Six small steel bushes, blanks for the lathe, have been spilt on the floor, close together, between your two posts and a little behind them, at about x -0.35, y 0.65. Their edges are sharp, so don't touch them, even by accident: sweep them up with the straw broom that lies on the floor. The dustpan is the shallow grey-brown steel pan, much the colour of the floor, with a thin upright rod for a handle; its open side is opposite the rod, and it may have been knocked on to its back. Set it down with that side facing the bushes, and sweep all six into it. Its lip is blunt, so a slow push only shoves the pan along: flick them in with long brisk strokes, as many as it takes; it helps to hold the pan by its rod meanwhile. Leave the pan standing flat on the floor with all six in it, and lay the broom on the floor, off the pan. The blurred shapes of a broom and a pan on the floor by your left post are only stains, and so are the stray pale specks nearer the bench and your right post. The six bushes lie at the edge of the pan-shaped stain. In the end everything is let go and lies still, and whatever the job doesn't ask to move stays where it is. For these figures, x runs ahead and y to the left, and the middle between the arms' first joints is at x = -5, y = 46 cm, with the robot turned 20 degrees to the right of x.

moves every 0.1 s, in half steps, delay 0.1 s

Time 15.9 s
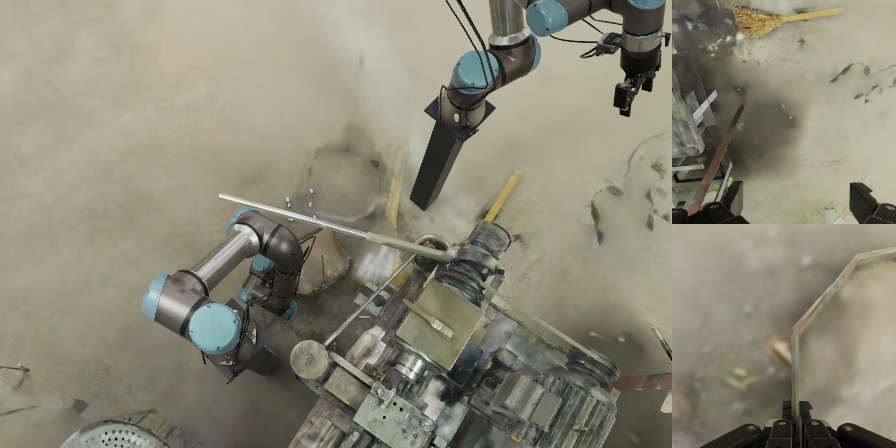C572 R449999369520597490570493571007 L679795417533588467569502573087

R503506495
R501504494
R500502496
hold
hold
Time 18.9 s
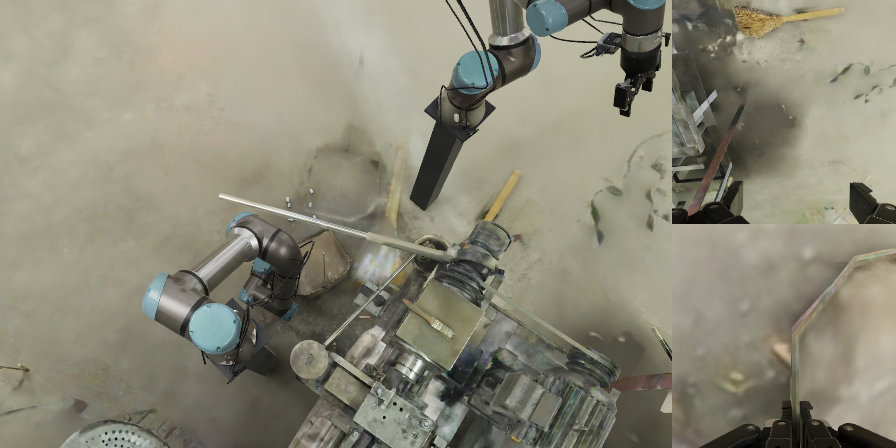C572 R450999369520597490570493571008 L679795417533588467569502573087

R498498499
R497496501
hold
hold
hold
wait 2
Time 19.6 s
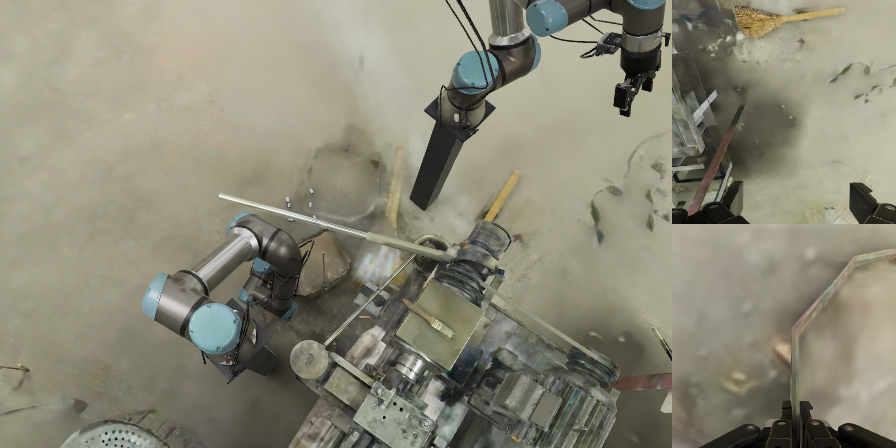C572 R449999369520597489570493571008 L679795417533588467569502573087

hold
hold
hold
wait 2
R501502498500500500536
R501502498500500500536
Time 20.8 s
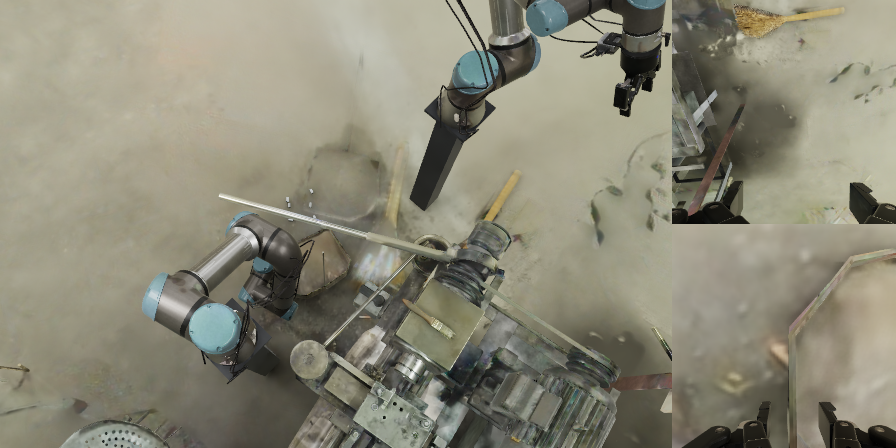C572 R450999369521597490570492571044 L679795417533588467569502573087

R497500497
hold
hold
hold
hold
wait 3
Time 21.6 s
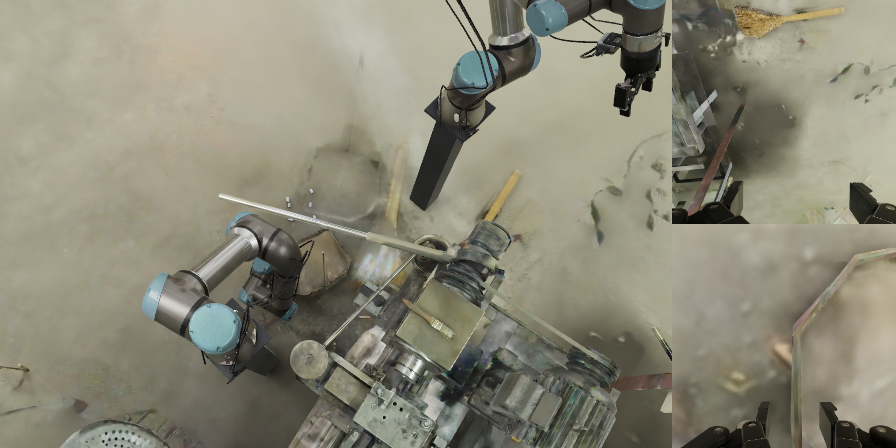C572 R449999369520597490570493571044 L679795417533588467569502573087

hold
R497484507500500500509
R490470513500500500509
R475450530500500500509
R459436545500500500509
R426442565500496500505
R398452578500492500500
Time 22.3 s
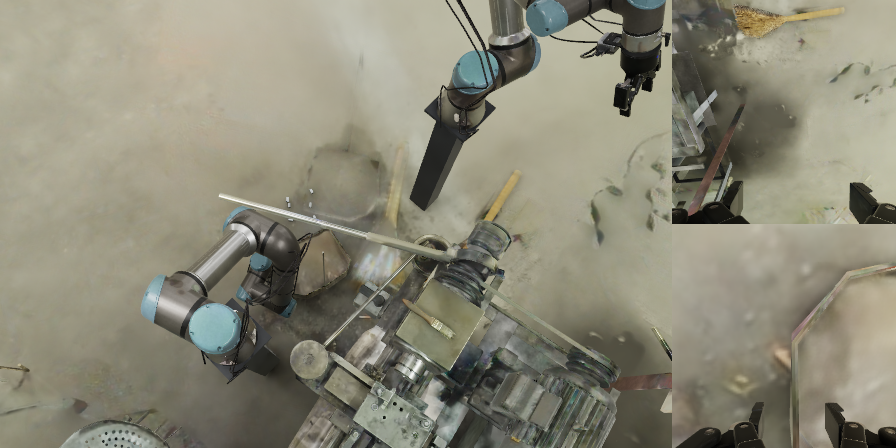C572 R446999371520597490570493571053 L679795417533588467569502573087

R363466573500478500500
R335478560500468500500
R314486535500454500500
R303492512500446500500
R298492488500438500500
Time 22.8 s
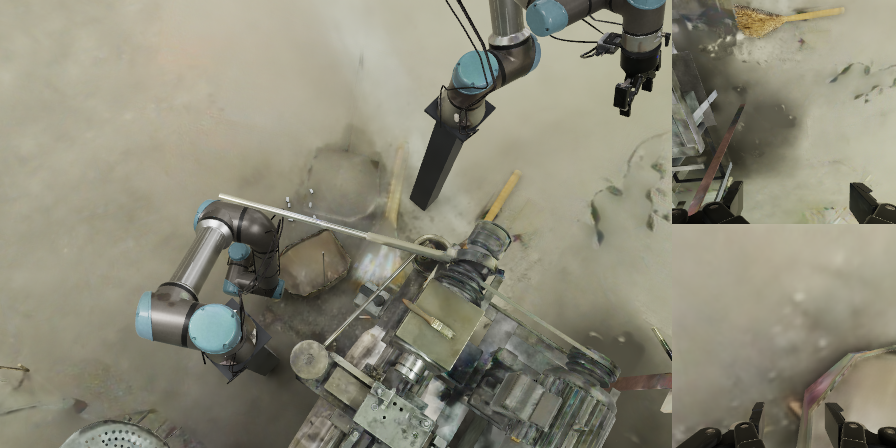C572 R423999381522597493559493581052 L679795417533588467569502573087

R298490470500436500500
R304480453500434500500
R308470438500434500500
R331452431500440500500
R351438431500444500500
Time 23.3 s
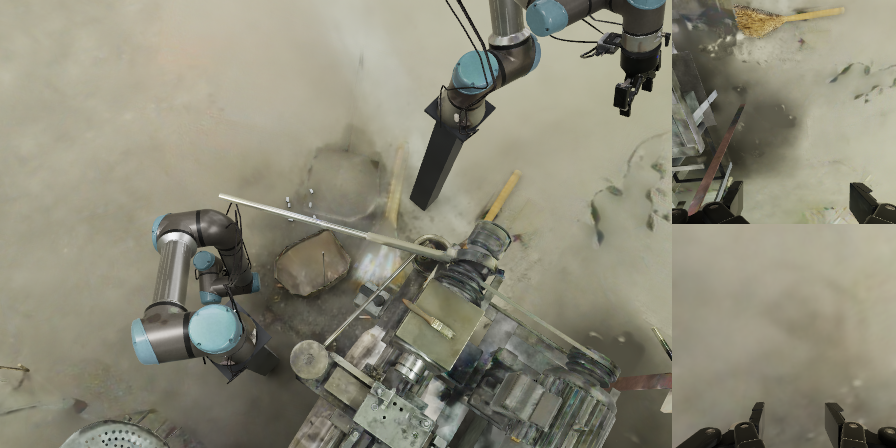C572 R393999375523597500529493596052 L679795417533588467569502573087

R380434436500454500500
R403432444500462500500
R434450461500474500500
R459466474500484500500
R477480487500492500500
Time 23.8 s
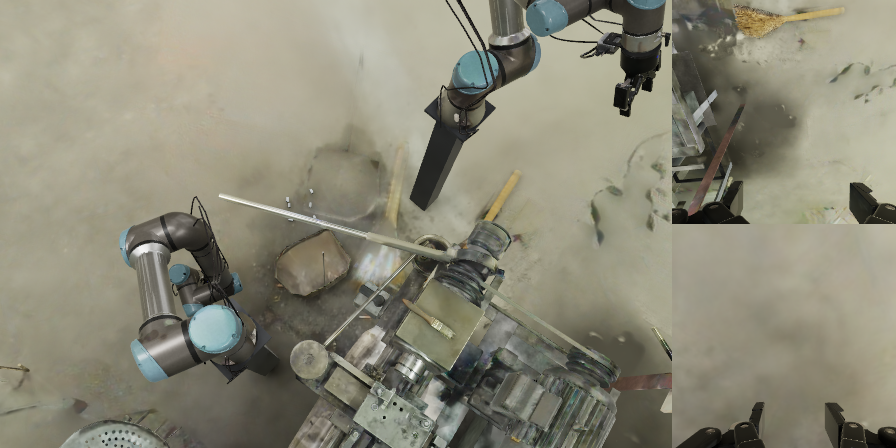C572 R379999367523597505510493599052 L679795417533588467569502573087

R489490495
R494494499
R497498501
hold
hold
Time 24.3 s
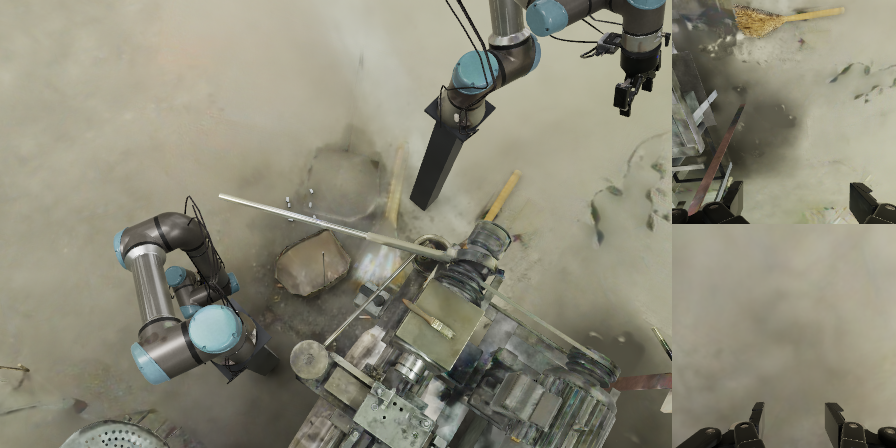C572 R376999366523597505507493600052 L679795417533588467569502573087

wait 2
L506526492502496505491
L512554484504492511491
L521598474509486519491
L527632471512482526490
L530672472514476533495
L531700475515472538500
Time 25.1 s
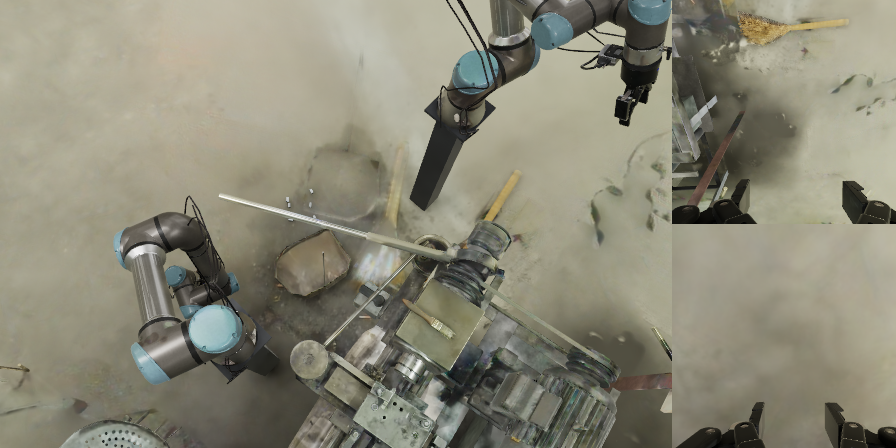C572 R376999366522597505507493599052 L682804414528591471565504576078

L526722486518466542500
L521734497519464544500
L515740511519462544500
L508744521518460546500
L500744529518458546500
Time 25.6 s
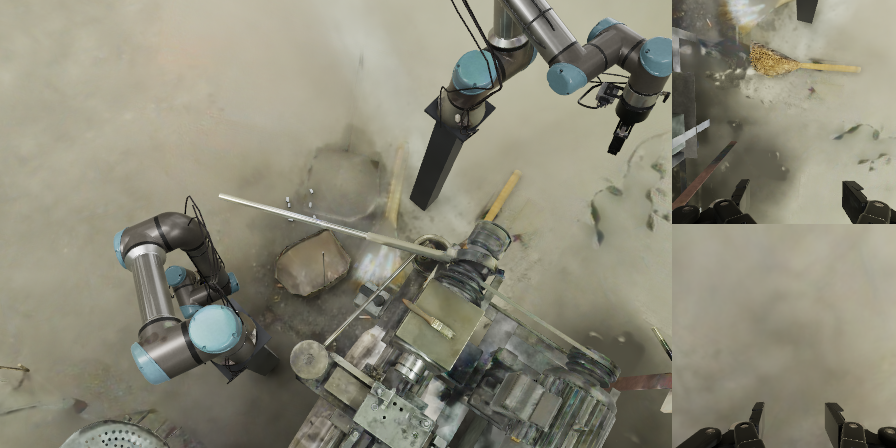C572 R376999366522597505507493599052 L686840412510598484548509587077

L496746533518458546500
L491744538517456543500
L489744539516456542500
L484744539513456539500
L483744536512456536500
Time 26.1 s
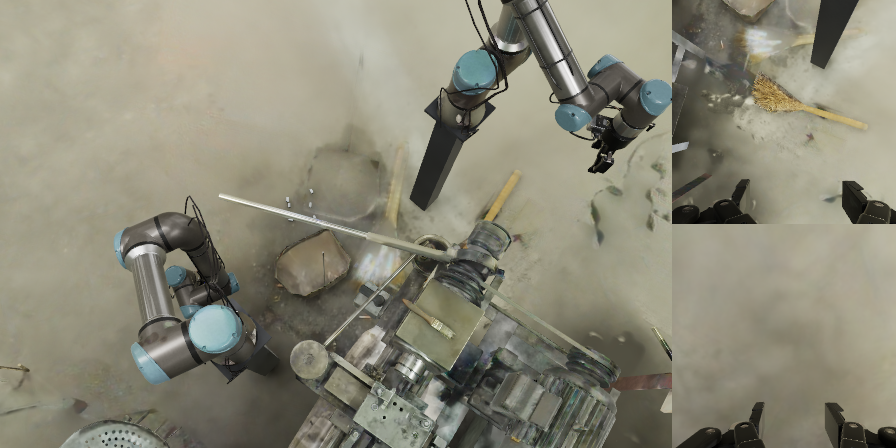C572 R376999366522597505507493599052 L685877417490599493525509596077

L481744535511458534500
L480744533509458533500
L481744531506460529500
L480744528505462527500
L480744528503462521500
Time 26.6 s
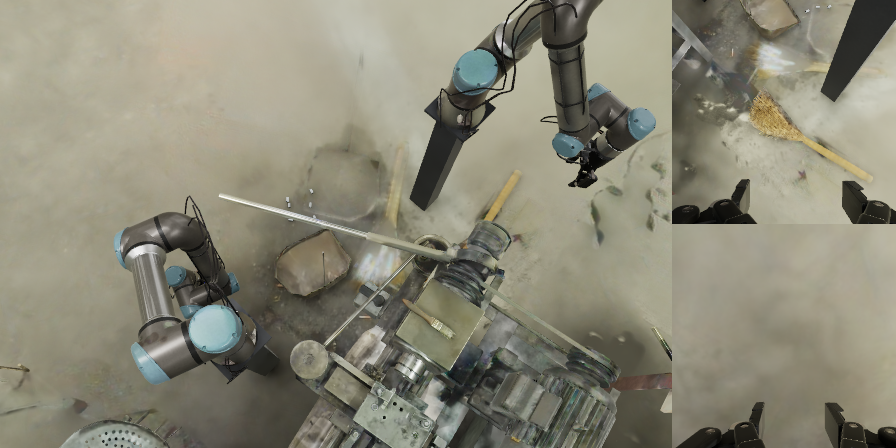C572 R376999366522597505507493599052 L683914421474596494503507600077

L479744526502464519500
L481744527501462516500
L486744525500460515500
L491744524500458513500
L494746523499456513500
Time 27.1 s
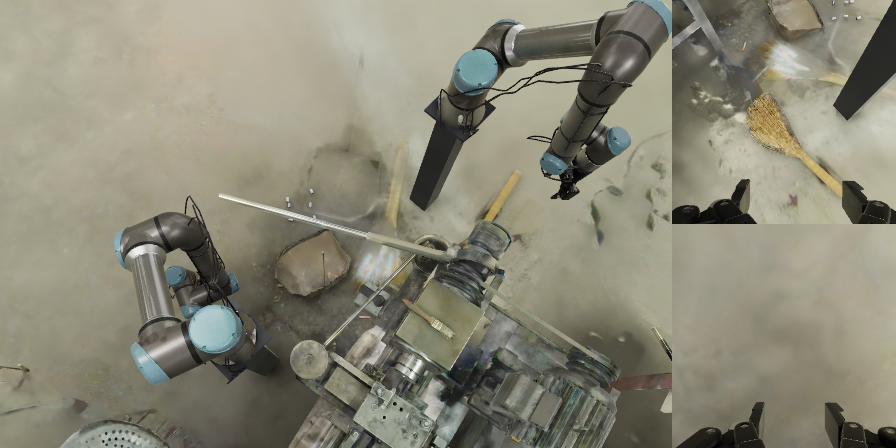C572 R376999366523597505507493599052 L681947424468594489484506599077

L497746525499454511500
L499746526499454511500
L498746528499452511500
L499746530500452509500
L498746532498452508500
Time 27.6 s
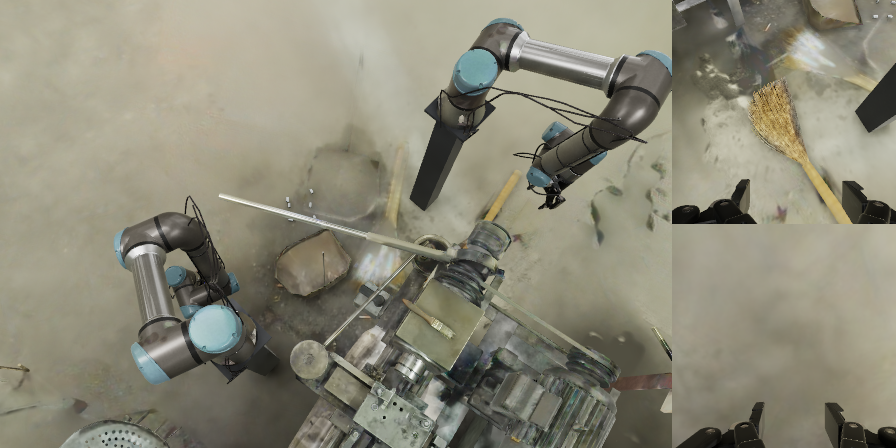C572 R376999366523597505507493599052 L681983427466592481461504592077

L497746536498452508500
L489744539498452508500
L481742542498450508500
L466738546498452508500
L453736549498452508500
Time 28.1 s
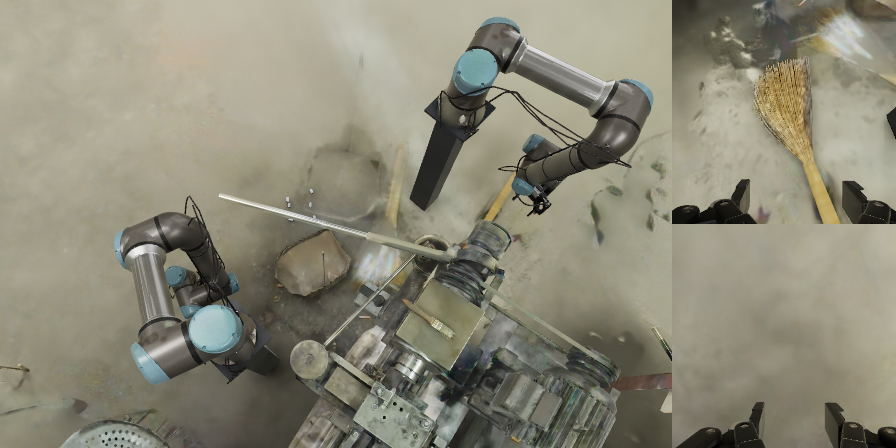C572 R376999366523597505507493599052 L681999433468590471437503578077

L437730550498454508500
L425724549498456508500
L421706532499464506500
L422690517498472504500
L433658498498482504500
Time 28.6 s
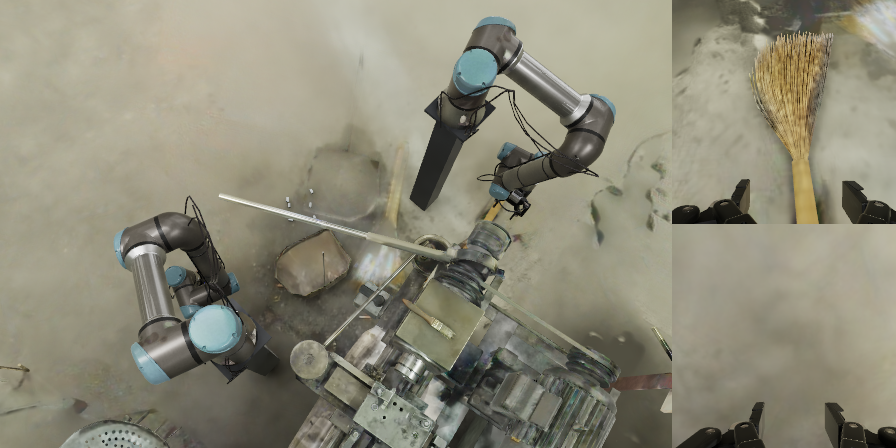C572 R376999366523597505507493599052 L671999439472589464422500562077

L444632483499490502500
L459590483
L474558486
L484532492
L493516497
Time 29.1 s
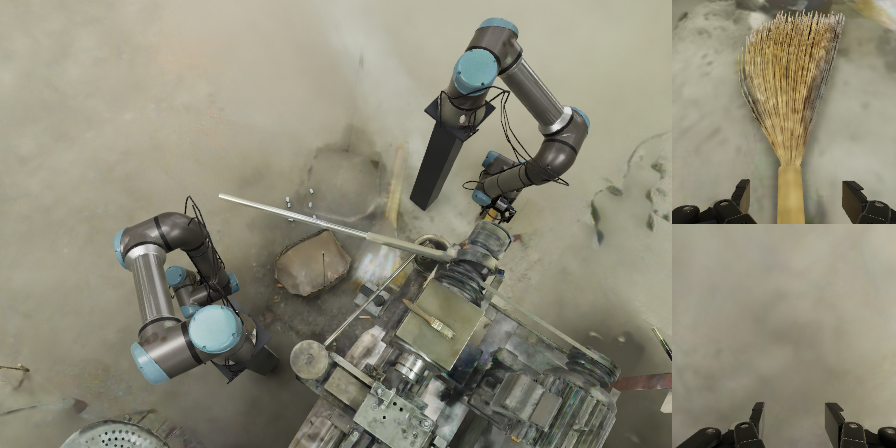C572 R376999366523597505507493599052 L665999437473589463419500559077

L496508498
L498504499
hold
hold
hold
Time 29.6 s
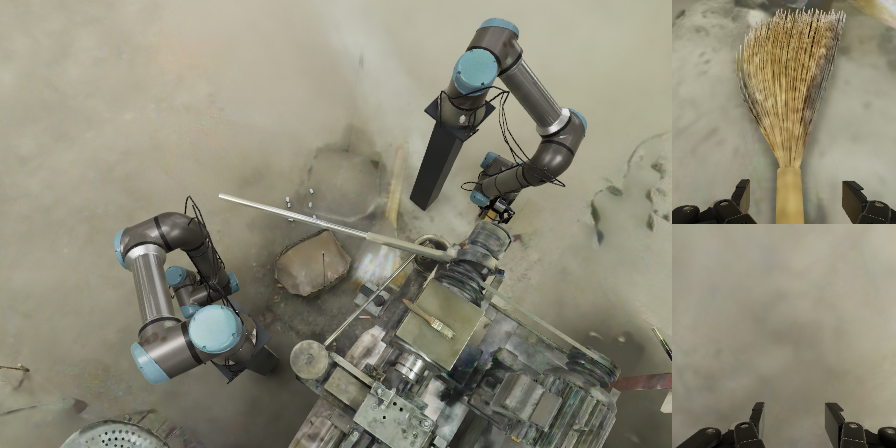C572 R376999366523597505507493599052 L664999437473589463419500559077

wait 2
L493518486
L488538473
L481560460500498500500
L476576452
L473588450
L470594451
L473586459
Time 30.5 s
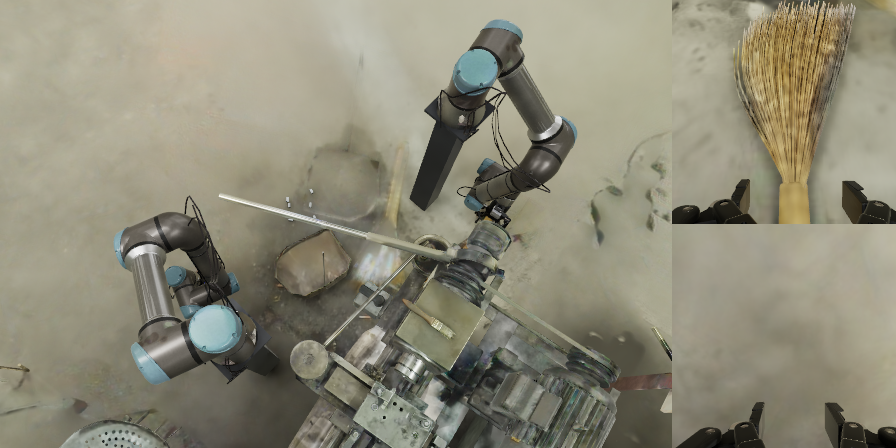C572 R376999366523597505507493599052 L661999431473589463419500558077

L475578464
L482554476
L490534484
L494518493500500500460
L497510497500500500460
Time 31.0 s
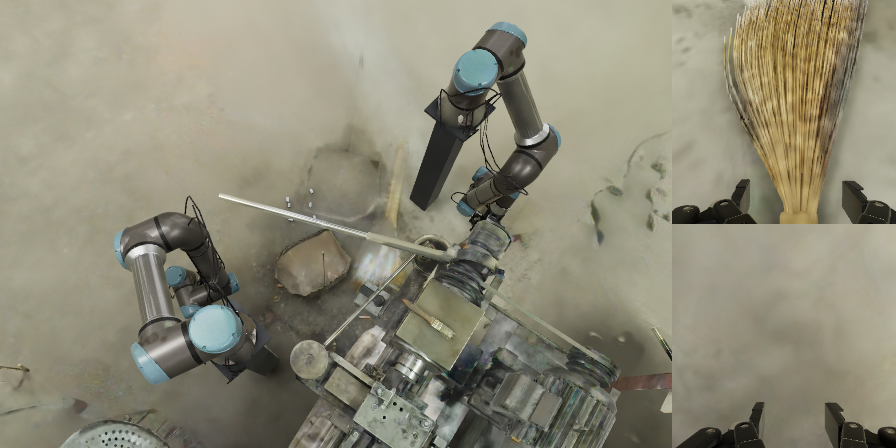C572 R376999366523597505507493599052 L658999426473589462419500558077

L498504499500500500460
hold
L500500500500500500460
L500500500500500500460
L502498501500500500460
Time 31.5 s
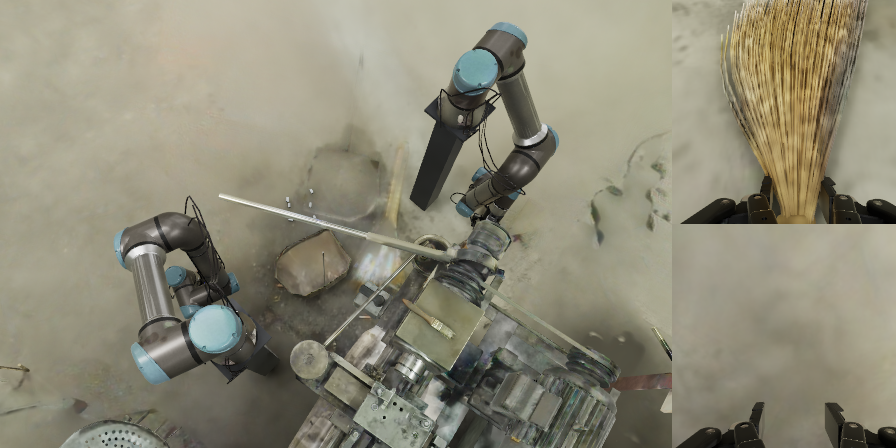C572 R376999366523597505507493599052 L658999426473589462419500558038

L503498499500500500461
L502498501500500500461
L503498499500500500461
hold
hold
hold
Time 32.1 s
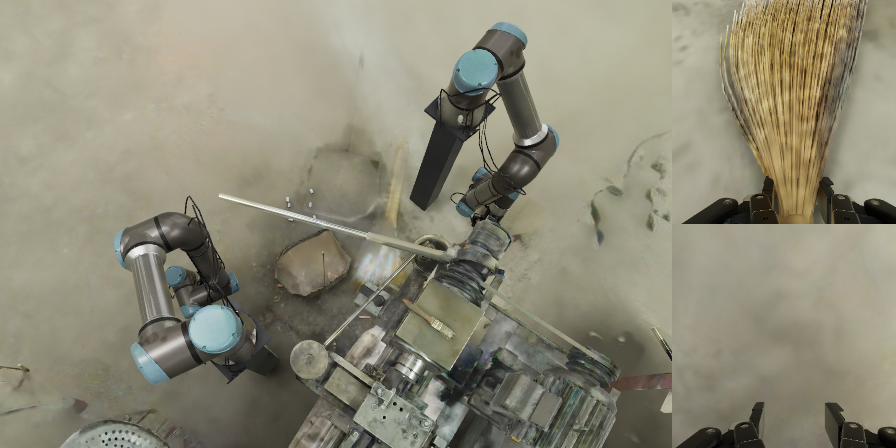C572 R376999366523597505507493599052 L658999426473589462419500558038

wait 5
L500484500
L500468500
L505436498502498501490
L511408496
L544382496510496511490
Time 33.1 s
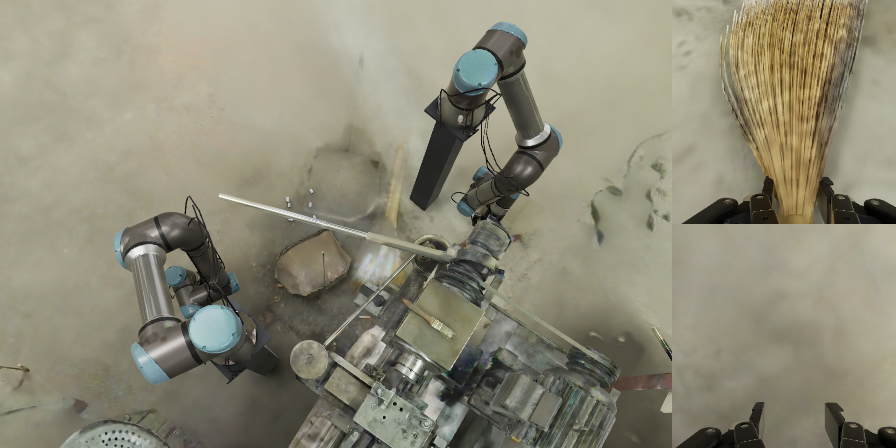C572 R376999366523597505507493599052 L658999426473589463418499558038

L572362496519494522490
L599340506525490531490
L614322515530490540490
L610302533532488546490
L602290545531488547490
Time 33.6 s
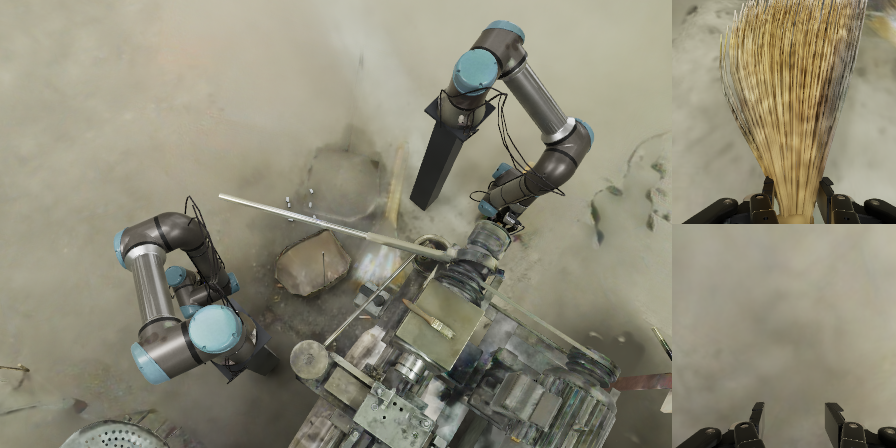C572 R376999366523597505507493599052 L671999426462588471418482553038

L585278559528488548490
L569272570526488549490
L551268576522488548490
L536266580518490548490
L521264583516490547490
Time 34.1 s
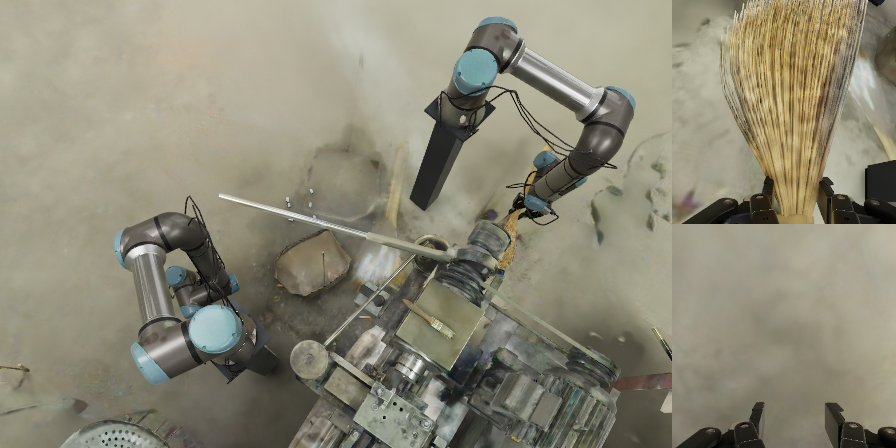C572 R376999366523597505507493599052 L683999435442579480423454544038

L510264584514490546490
L496262584510490544490
L487262584508490544490
L477264582507488541490
L471264581506488540490
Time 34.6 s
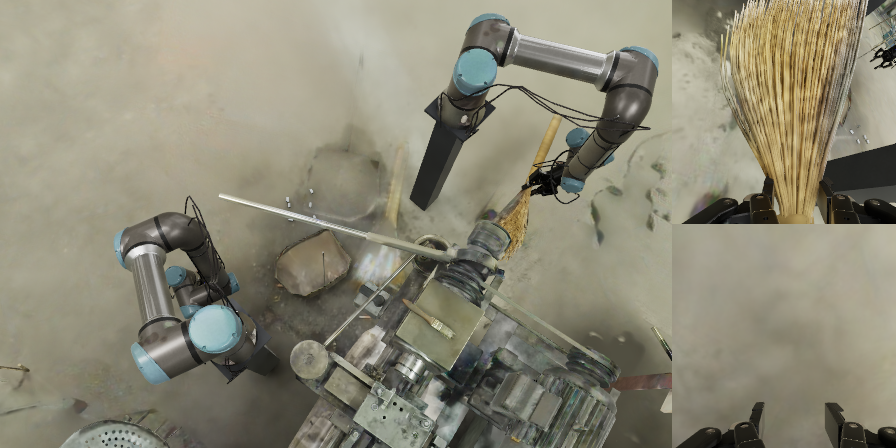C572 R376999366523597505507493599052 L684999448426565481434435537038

L463266580506488540490
L457266579503490541490
L449268578501490540490
L442270577501490540490
L436272576500488538490
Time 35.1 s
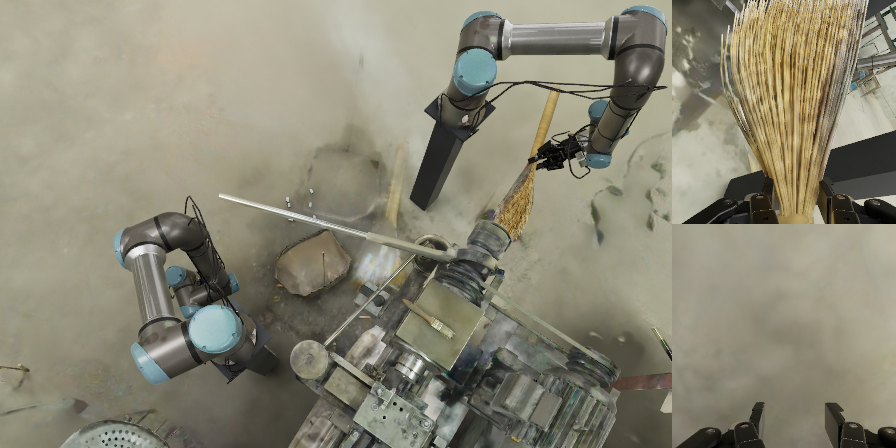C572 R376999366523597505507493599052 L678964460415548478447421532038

L429272577500488538490
L423276577500488538490
L417278579500488538490
L410282580500488538490
L404284579498486537490
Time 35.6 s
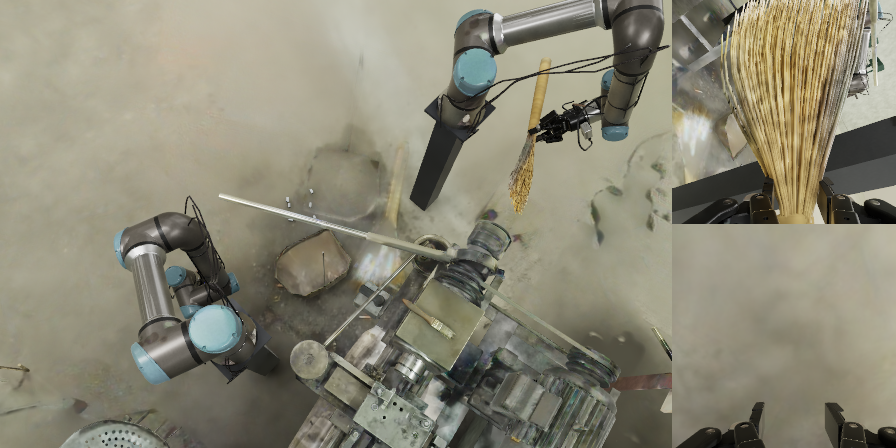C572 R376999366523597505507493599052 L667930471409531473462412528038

L397288580498486537490
L390292581498486537490
L381296581498488537490
L374300583498488537490
L365308583498488537490
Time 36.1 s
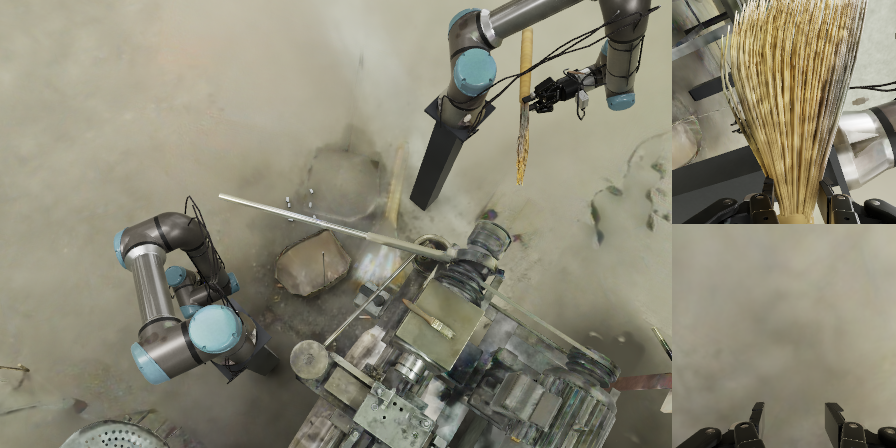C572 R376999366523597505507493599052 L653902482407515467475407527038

L358314584498488537490
L346326585498488537490
L338336588498490537490
L325356588499492535490
L315372591500494533490
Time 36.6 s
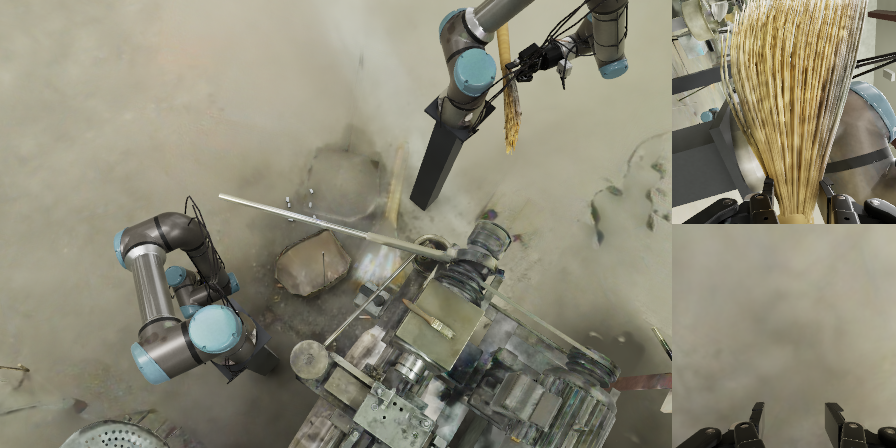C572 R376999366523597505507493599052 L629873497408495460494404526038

L301404593504498529490
L344436571503500521490
L390462548502500514490
L435480525503500508490
L468490512
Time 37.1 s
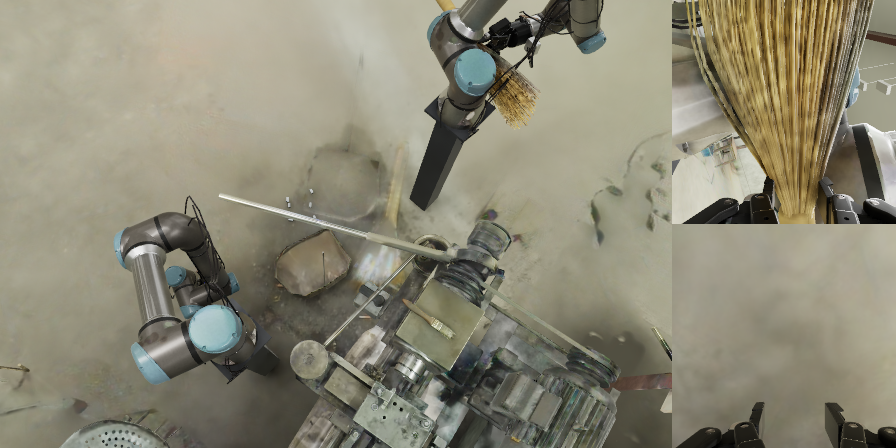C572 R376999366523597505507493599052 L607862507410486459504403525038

L482494505
L490496502
L492496503
L495496502
L495496502
L495496502
L495496502
L510500507
L526502510
L555510519
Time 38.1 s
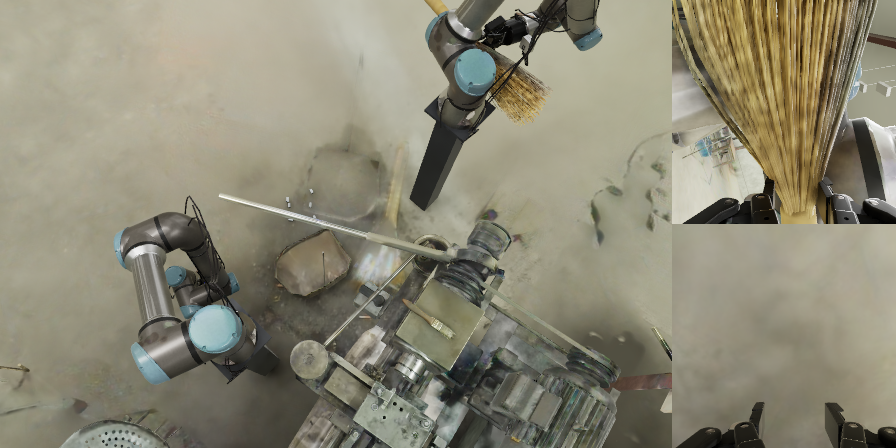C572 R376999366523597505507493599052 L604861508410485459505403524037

L584518523
L607538545504494502490
L621556567507488503490
L609582599513478506490
L590602625517468510490
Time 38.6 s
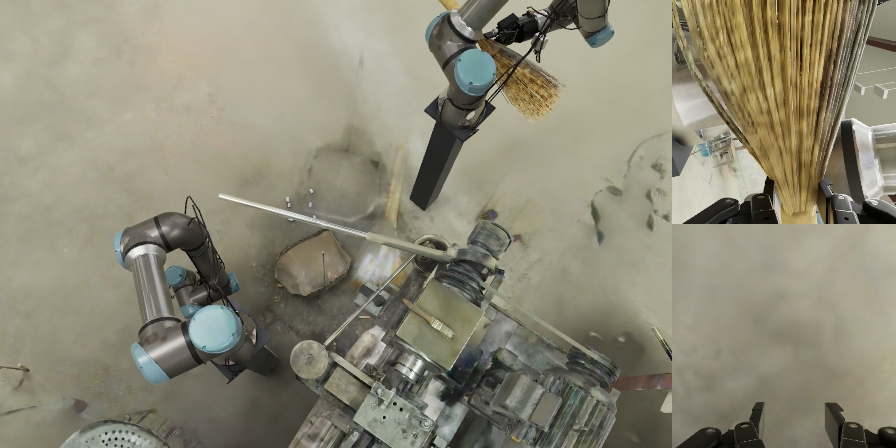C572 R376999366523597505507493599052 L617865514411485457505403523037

L553618648521462512490
L521628660524460515490
L482634662524458515490
L455638660525458518490
L427640649524460520490
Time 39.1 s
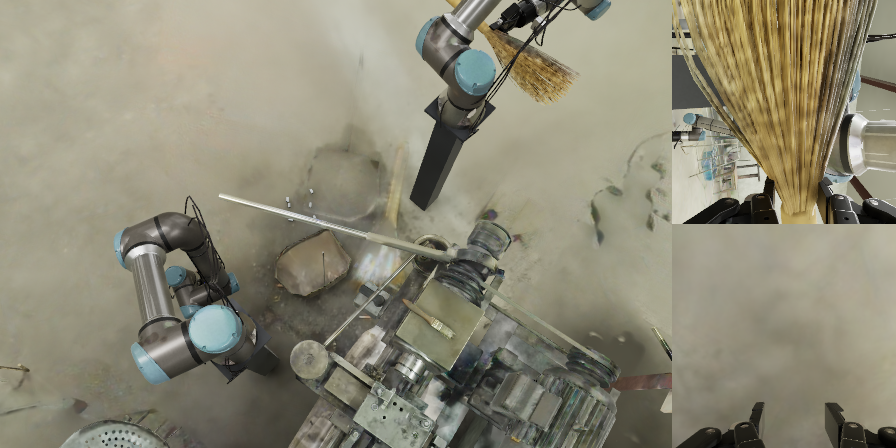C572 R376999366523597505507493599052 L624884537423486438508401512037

L405640639524460520490
L385642621525464523490
L372642606524468524490
L357644586526472530490
L349646569527476532490
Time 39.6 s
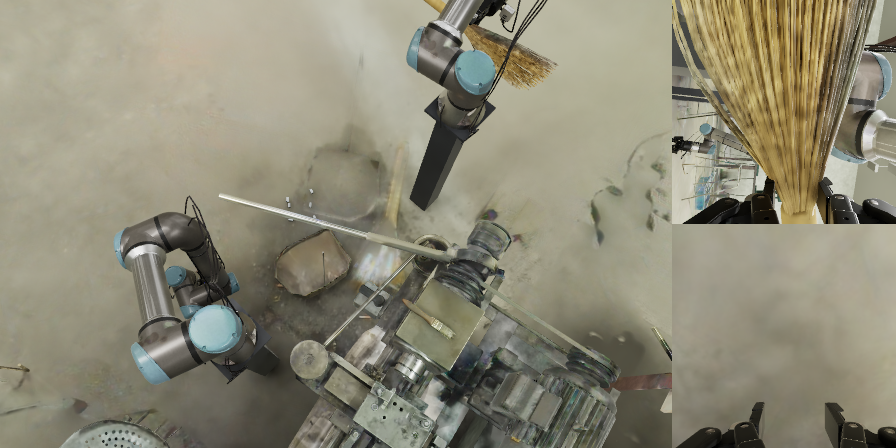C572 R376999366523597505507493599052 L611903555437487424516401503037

L339646547530482536490
L334646531533486539490
L330644510536492545490
L330644492539496549490
L330640472543504555490
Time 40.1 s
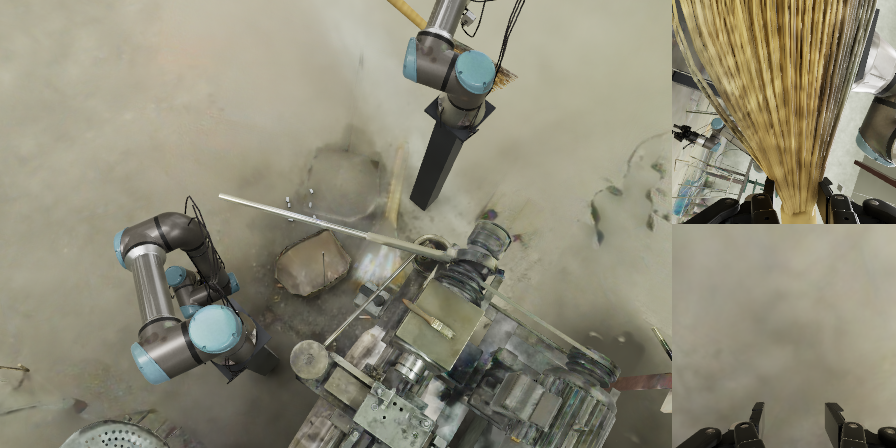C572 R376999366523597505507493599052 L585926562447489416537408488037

L333636456547510561490
L333632447548514564490
L333630438547516566490
L329628436544516562490
L327628435541516559490
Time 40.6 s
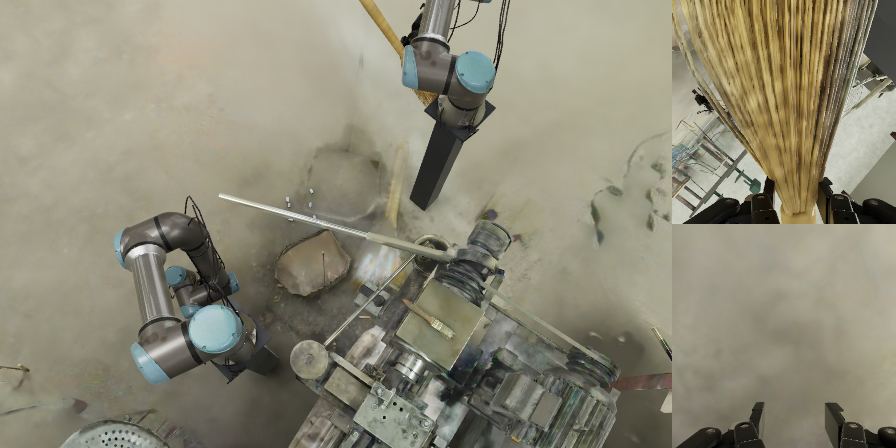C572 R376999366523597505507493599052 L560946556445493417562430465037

L328626434537514554490
L329628432532512550490
L330628430528510544490
L331630426524508540490
L335630419519508535490
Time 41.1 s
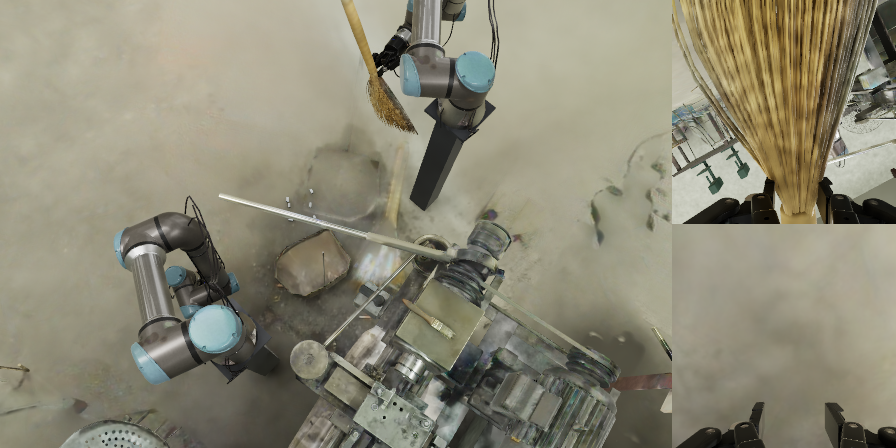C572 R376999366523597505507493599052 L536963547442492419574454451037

L337630414514506531490
L345632406512506527490
L350632400511504525490
L359636391510504522490
L366638385510504520490
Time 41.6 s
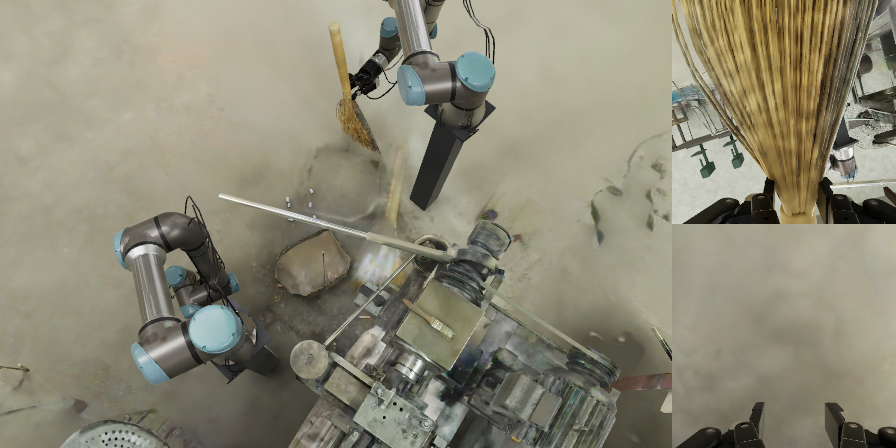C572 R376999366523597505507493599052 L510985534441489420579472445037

L379640380509504518490
L391642379509504518490
L414640396508504512490
L437638413507504510490
L460622439504502506490
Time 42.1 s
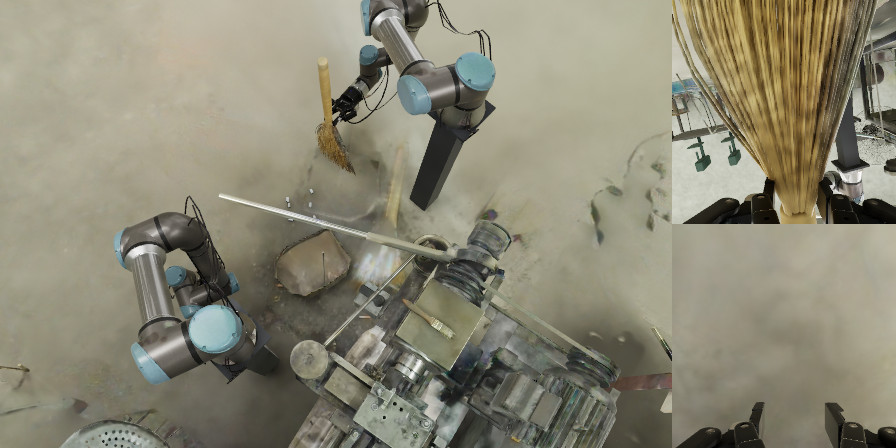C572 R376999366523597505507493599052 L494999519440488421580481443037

L477606459
L489574475
L496546485
L498526490
L501512494
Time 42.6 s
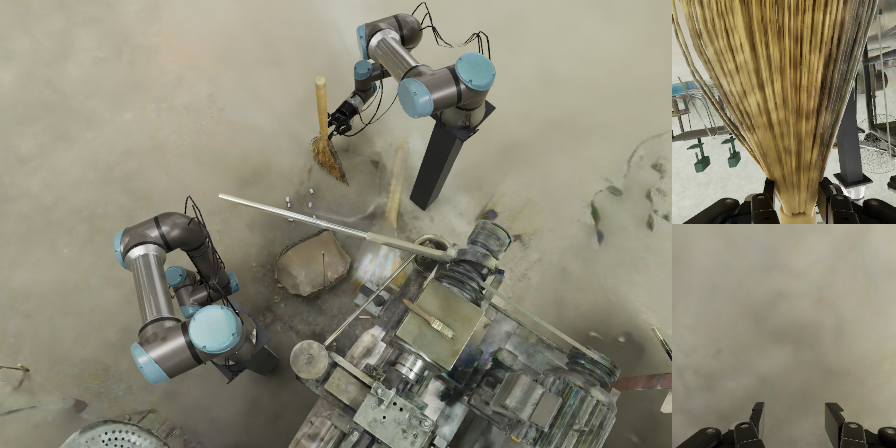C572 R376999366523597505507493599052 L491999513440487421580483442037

L500506496
L500504496
hold
hold
hold
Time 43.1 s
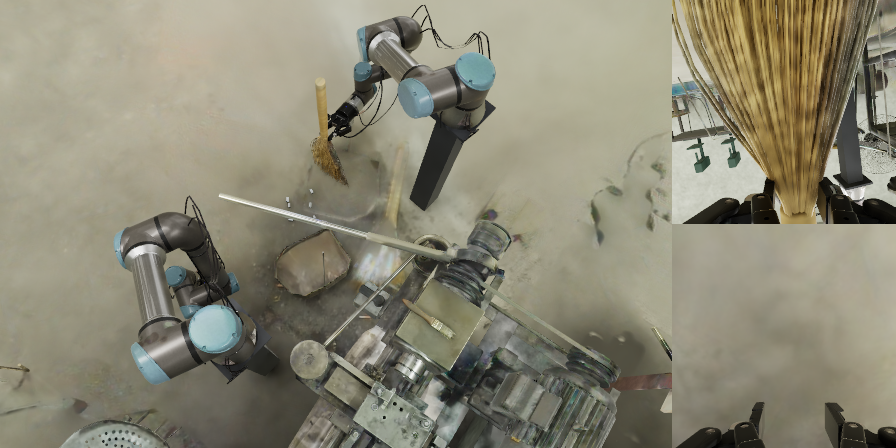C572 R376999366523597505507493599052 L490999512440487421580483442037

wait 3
L505516503495502497490
L508534502488506492490
L512546503485508491490
L514554502481508489490
L511542501486506491514
L508528502490504493510
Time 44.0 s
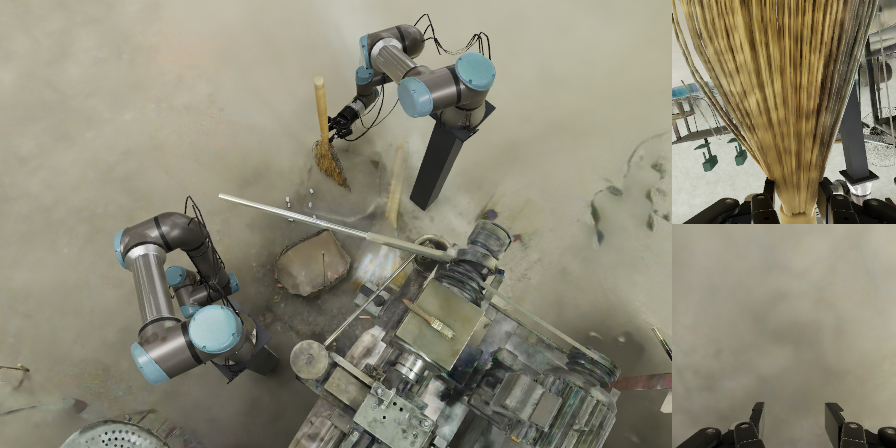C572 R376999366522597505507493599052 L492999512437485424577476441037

L504516500495502497510
L502508501496502498510
L502504501498500499510
hold
hold
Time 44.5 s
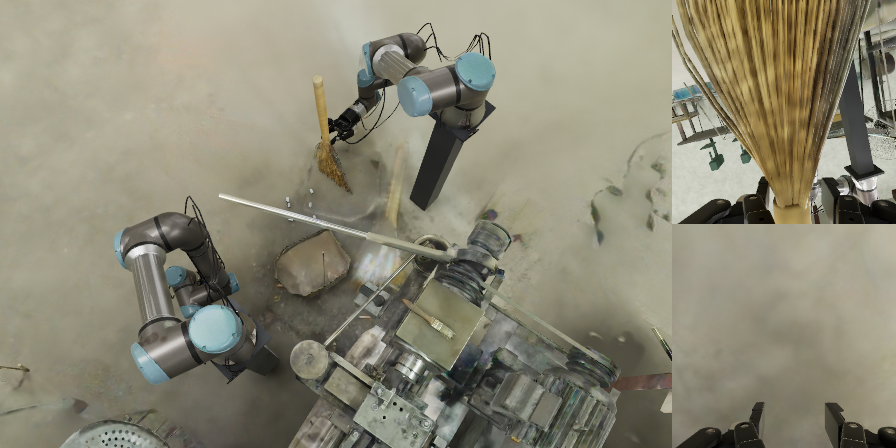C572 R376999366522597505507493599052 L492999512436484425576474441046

hold
hold
hold
hold
hold
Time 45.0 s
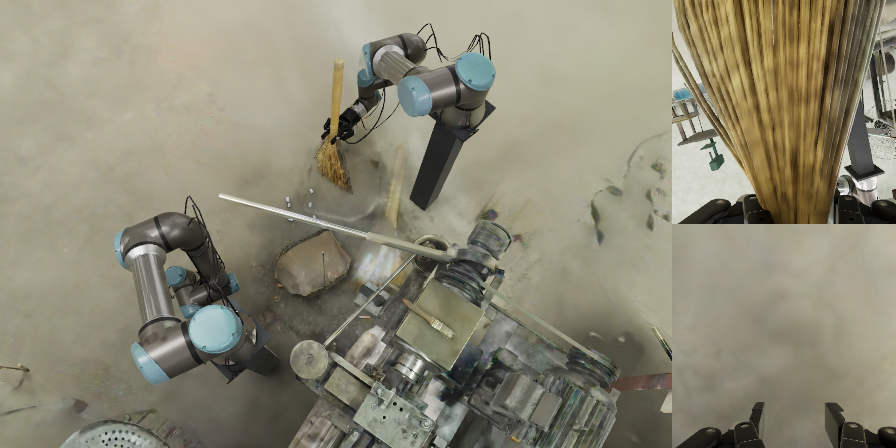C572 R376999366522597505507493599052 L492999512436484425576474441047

hold
L494490499511502494500
L489480499523502489500
L484468501538504480500
L479458503550506473500
